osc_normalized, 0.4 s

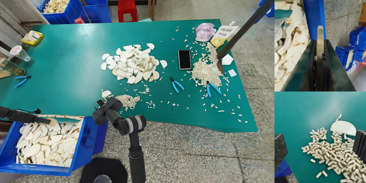R 657 -173 95, 48 63 -61, 76 -64 -6, 72. L 535 122 98, -9 -64 -76, -13 -75 64, 5. Camera 489 -444 686, 39 11 -91, 8 -99 -8

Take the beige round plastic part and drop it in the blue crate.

[0.211, -0.152, -0.141, -0.244, 0.150, -0.481, -0.99, -0.286, 0.485, -0.283, 0.417, -0.044, 0.011, 1.00]
